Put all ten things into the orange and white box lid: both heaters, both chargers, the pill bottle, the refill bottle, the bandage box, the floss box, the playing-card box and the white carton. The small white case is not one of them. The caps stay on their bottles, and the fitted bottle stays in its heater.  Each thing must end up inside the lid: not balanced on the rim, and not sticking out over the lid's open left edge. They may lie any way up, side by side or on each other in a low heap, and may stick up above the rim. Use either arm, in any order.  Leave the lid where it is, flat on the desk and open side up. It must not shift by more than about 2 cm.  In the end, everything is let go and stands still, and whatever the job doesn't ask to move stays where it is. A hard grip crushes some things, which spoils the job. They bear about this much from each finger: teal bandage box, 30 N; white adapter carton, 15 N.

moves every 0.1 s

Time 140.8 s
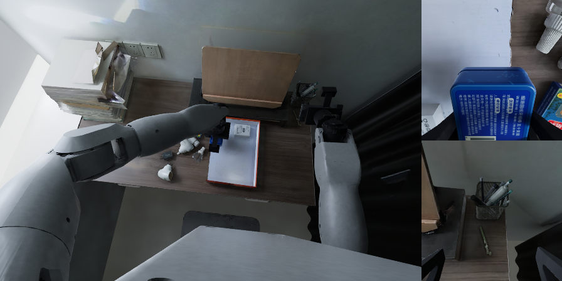C570 R601674352518561577598485488090e574643203 L507718340500600500401500515056e428615281 E505569

L528515535501496500490
L519518523
L508518510
L499516503
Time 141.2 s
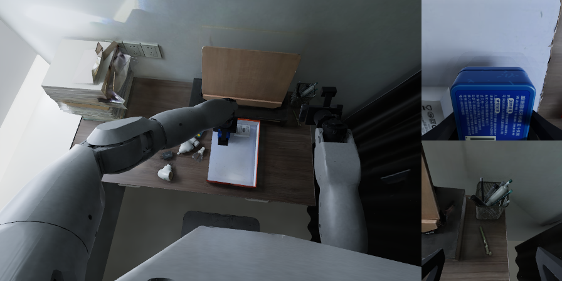C570 R601674352518561577598485488090e574643203 L514724347501600501401501513056e443616285 E505569

L496509502
L495504502
L498501501e500495505
Le499495505
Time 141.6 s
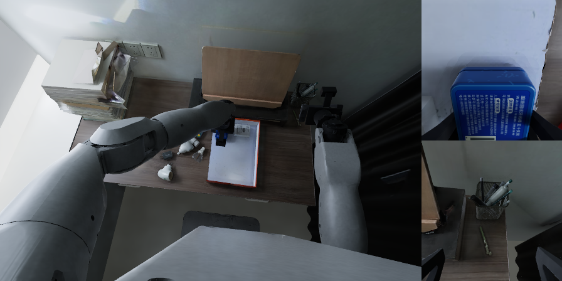C570 R601674352518561577598485488090e574643203 L512728347500600500401500513056e444616286 E505569

L499498501
L500496504
L500496503
L500498501
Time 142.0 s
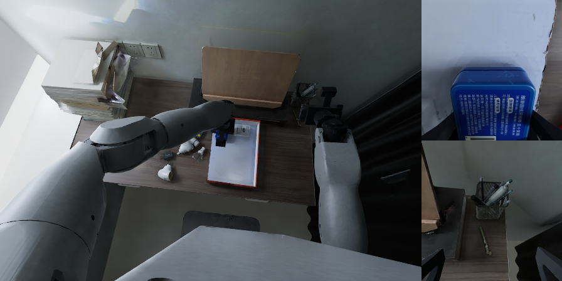C570 R601674352518561577598485488090e574643203 L512728347500600500401500513056e444616286 E505569

hold
hold
L500498501
L499498501
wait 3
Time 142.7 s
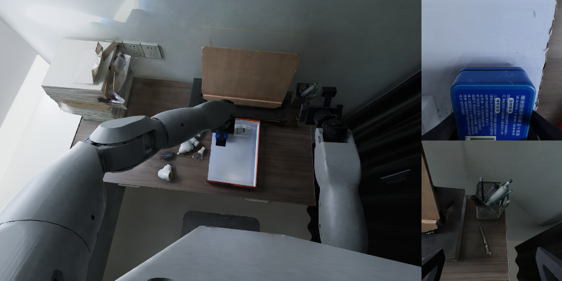C570 R601674352518561577598485488090e574643203 L512728348500600500401500513056e444615286 E505569

L500499500500499500515
L500499500499499500515
L499498499499500500513
L499497500
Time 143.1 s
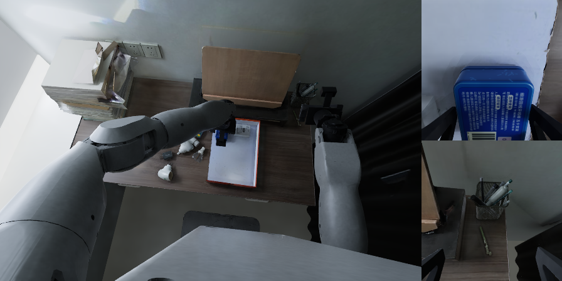C570 R601674352518561577598485488090e574643203 L512728348500600500401500512068e443615286 E505569

L497492502
L494488503
L489476498e473487506
L484466493e461483505
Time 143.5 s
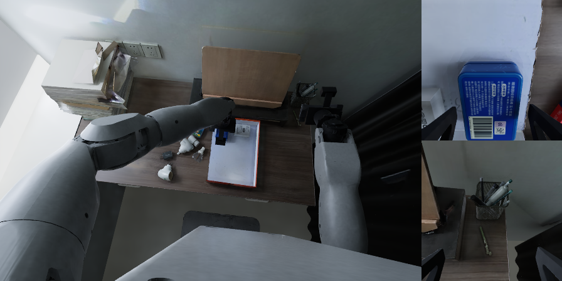C570 R601674352518561577598485488090e574643203 L511721346501600499401501513068e437613287 E505569

L467462481501502500500
L450465468
L437479453500503500521e421480476
L429489442499503501521e419480468
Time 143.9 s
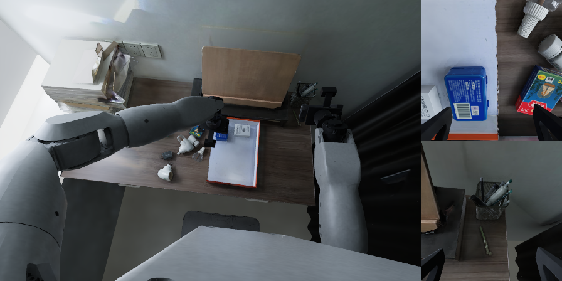C570 R601674352518561577598485488090e574643203 L499710339502600501401501515083e418607285 E505569

L421497433499504501512e419479459
L416500428499505501500e419477453
L412500426499505501500e419473447
L408499425499505501500e421468443
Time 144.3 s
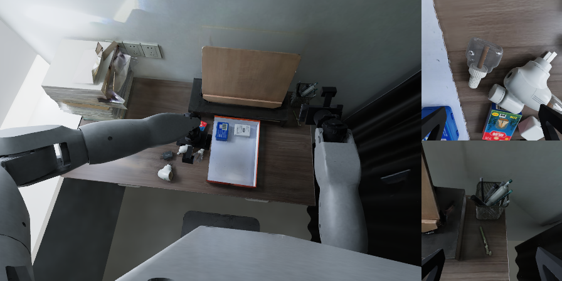C570 R601674352518561577598485488090e574643203 L479710323501600501402501520089e397602274 E505569

L406499423499504501500e424464440
L405500421499505501500e427461438
L416503429498504501500e440465445
L428506439498503501500e453470452
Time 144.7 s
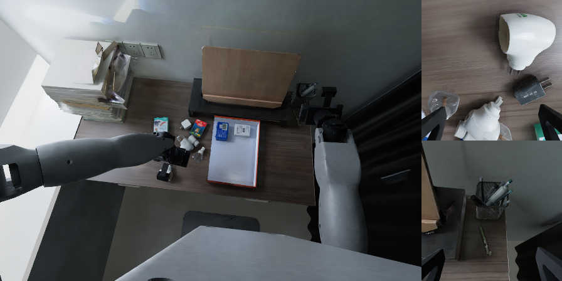C570 R601674352518561577598485488090e574643203 L457711306501600502403501525089e381595261 E505569

L449511457e471483466
L472515475e489496482
L495510490
L506502500
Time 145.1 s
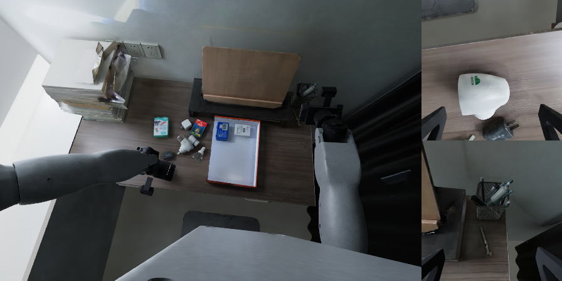C570 R601674352518561577598485488090e574643203 L445716296499600499403499525089e374592253 E505569

L506499502
L502499501
hold
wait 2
L504502500500501500500
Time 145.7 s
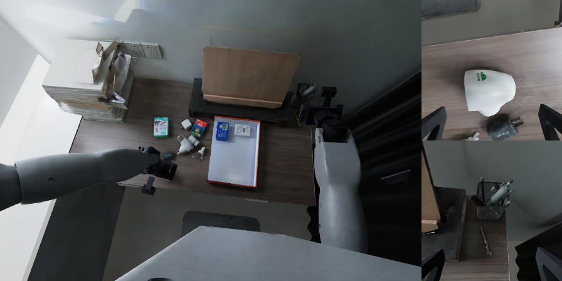C570 R601674352518561577598485488090e574643203 L447715296500600499403500526089e375592254 E505569

L507504500
L508510500500502499500
L506516500
L501521500
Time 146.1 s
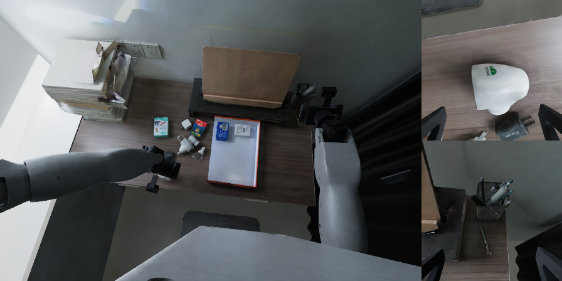C570 R601674352518561577598485488090e574643203 L450719299502600501404501527089e378595255 E505569

L500522497
L500522495
L499522496
L497515499e506510495
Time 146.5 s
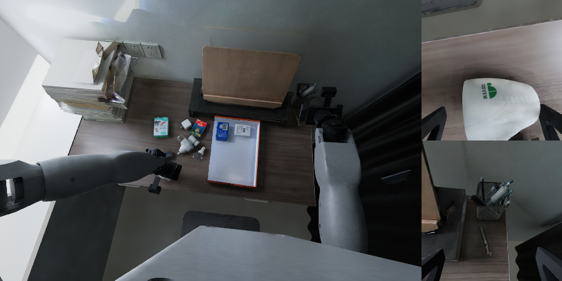C570 R601674352518561577598485488090e574643203 L450727298501600501404501527089e381599256 E505569

L496509499e504507494
L496505495
L498503495
L498501497499500501460
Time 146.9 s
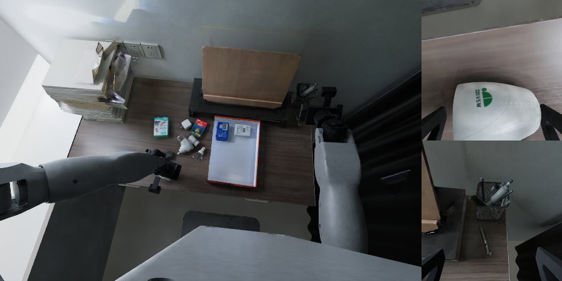C570 R601674352518561577598485488090e574643203 L449729299501600501404501527082e382601254 E505569

L499501497499500501460
L500500497500501500460
L499500497500501500460
L499500497499500500460
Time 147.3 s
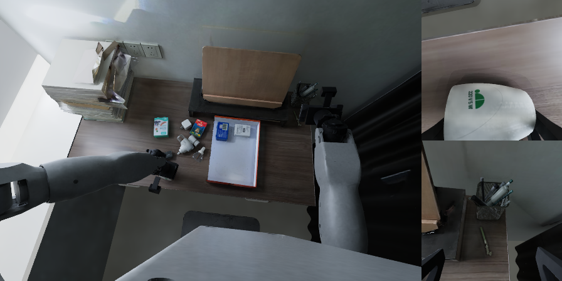C570 R601674352518561577598485488090e574643203 L449729299501600501404501528060e382601254 E505569

L499500497499500500460
L499500497
L499500498
L500500498
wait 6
L500493502500499500490
L501486504500497500490
L522474514500491500490
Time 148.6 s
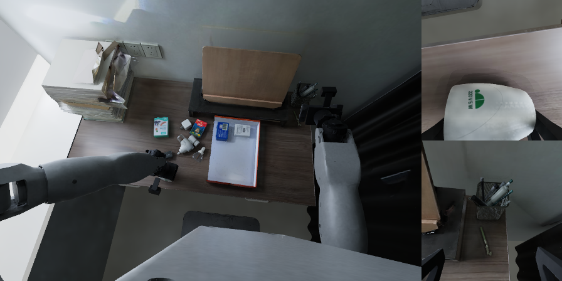C570 R601674352518561577598485488090e574643203 L449729297501600499403501526060e382601254 E505569

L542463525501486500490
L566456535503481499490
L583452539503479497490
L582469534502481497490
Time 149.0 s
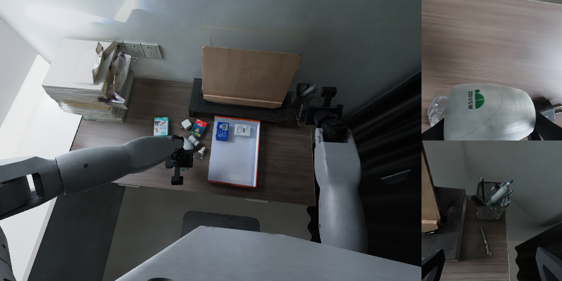C570 R601674352518561577598485488090e574643203 L471714306499600498400499497054e389606259 E505569

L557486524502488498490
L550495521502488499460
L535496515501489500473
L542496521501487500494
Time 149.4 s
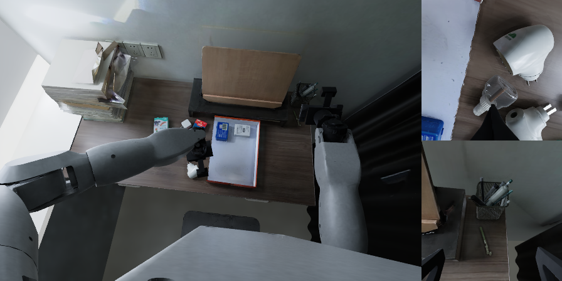C570 R601674352518561577598485488090e574643203 L488713312500600499402500480000e402614264 E505569

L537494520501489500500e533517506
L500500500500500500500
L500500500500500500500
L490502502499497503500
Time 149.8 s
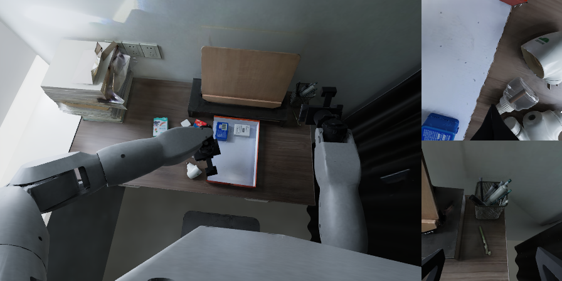C570 R601674352518561577598485488090e574643203 L492714313500600498403499476000e407617263 E505569

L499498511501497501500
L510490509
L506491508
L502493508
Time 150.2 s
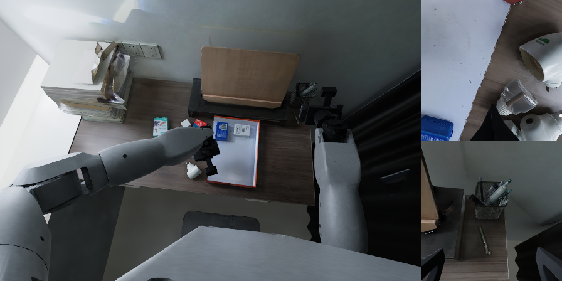C570 R601674352518561577598485488090e574643203 L493714313500600498403499475000e408618263 E505569

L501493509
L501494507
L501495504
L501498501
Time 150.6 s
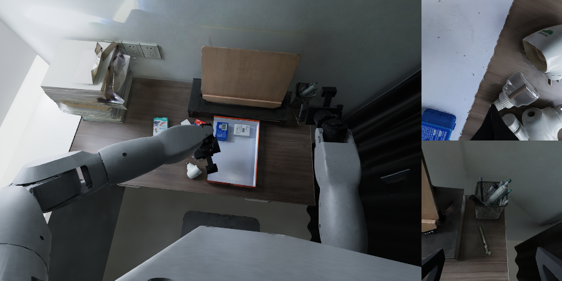C570 R601674352518561577598485488090e574643203 L494713315500600499403500475000e408618264 E505569

hold
hold
L494492495501496499540
L488486490503492498540
L478488475502483499540
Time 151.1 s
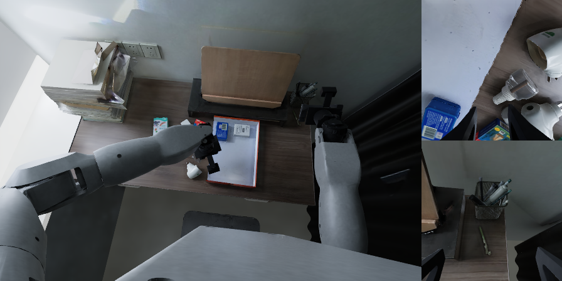C570 R601674352518561577598485488090e574643203 L494707314504600503406504466036e404617261 E505569

L467498460499477501540
L468508457497479501540
L474513462497484500532
L486514480499492500515
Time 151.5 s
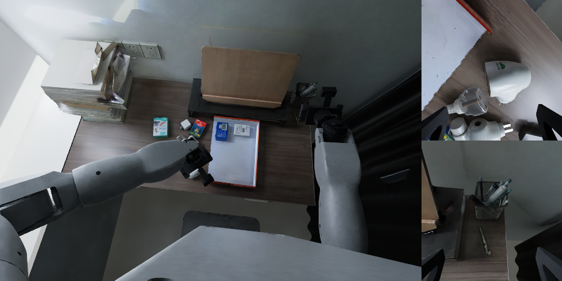C570 R601674352518561577598485488090e574643203 L482711300501600501418502443086e395616251 E505569

L494513493500497500505
L500507500
L502502500
hold
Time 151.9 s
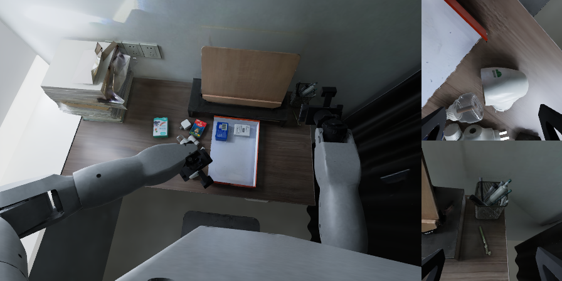C570 R601674352518561577598485488090e574643203 L483713300502600502419503442089e395616250 E505569

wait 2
L500504498499501501500
L502508496498501502500
L499518494
L497525492
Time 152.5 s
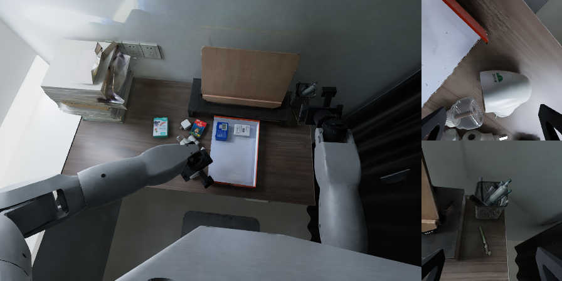C570 R601674352518561577598485488090e574643203 L483717300501600501419502441089e397618250 E505569

L494527492
L494527491
L497522494
L499517497
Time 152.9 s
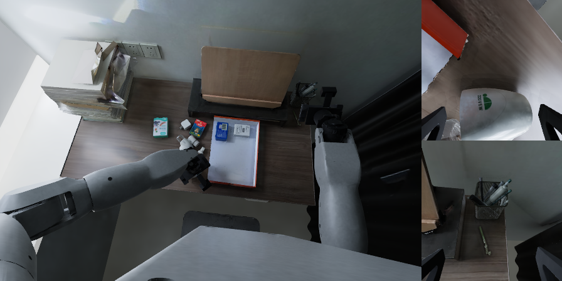C570 R601674352518561577598485488090e574643203 L480726298500600501419501441089e399620248 E505569

L498510499
L498506499
L498503498
L499501497
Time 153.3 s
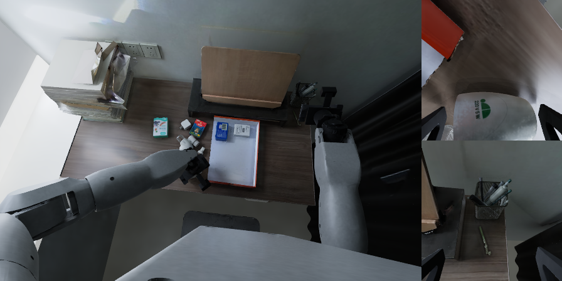C570 R601674352518561577598485488090e574643203 L479729299500600501419501441089e400621248 E505569

L500500497500501500460
L501501497500501500460
L500501497500501500460
L501500497499500500460
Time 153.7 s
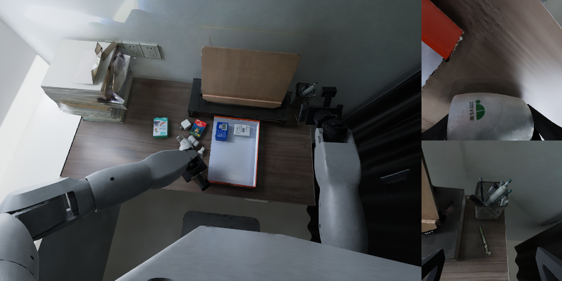C570 R601674352518561577598485488090e574643203 L479729299500600501419501442060e400621248 E505569

L501500497499500500460
L501500498500500500460
hold
L497493500
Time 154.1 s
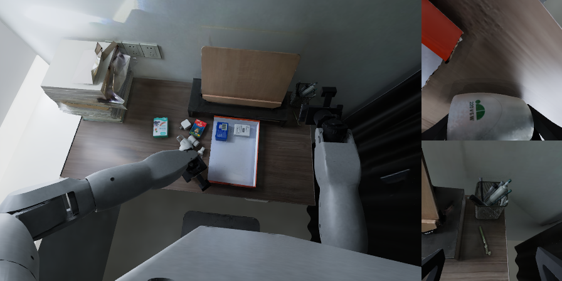C570 R601674352518561577598485488090e574643203 L479729299500600501419501442060e400621248 E505569

L495487501
L498475503
L499465507
L518467517
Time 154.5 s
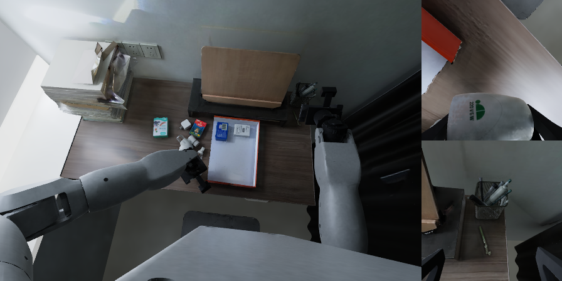C570 R601674352518561577598485488090e574643203 L480722296499600498418498443060e399619249 E505569

L534472528
L553481537502498498490
L562489538501498498490
L564493538
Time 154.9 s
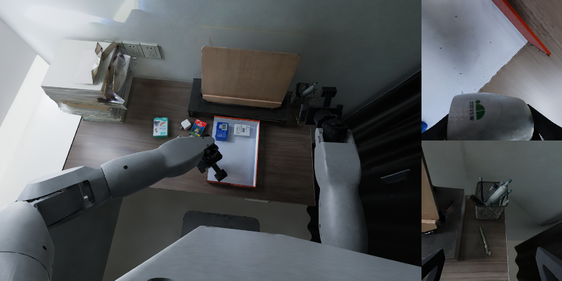C570 R601674352518561577598485488090e574643203 L495717306500600499419499441060e408623255 E505569

L561494540
L558494539502499499490
L539494526
L539494524501499499490
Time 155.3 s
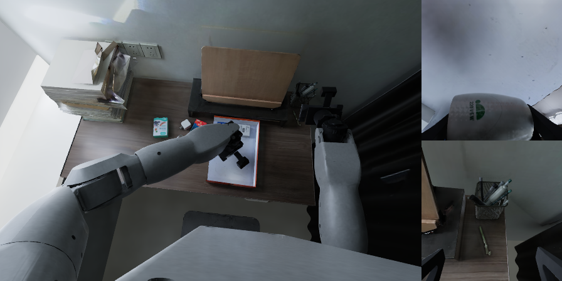C570 R601674352518561577598485488090e574643203 L518716319501600500420501440060e430627265 E505569

L522496518
L527505520
L538509523501499500490
L531516521
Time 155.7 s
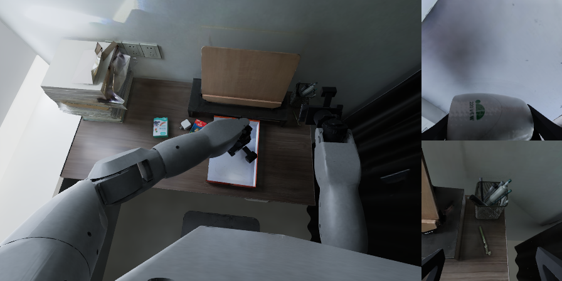C570 R601674352518561577598485488090e574643203 L527721325500600500421500438060e442628268 E505569

L523515513
L508514506
L495515506
L491509507
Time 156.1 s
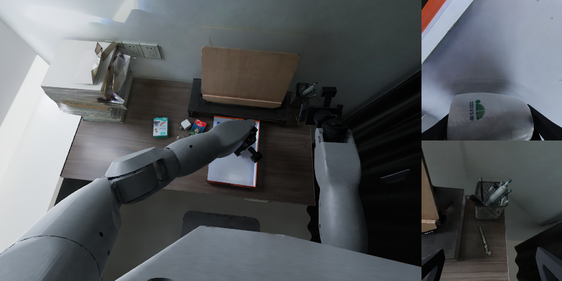C570 R601674352518561577598485488090e574643203 L532727326501600500421501439060e451629269 E505569

L494503506
L497499505
L500497504
L500497504
L500497504
L500497504
L500497503
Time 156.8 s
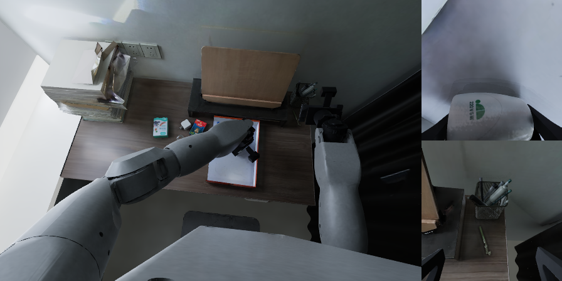C570 R601674352518561577598485488090e574643203 L530729327500600500421500439060e451629269 E505569

L500498503
L499498502
L500498502
L500498501
hold
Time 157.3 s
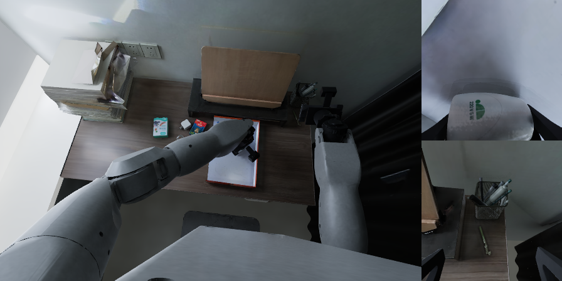C570 R601674352518561577598485488090e574643203 L530728328500600500421500439060e451629269 E505569

hold
L499499500500500500515
L499499500500500500515
L499498501500500500514
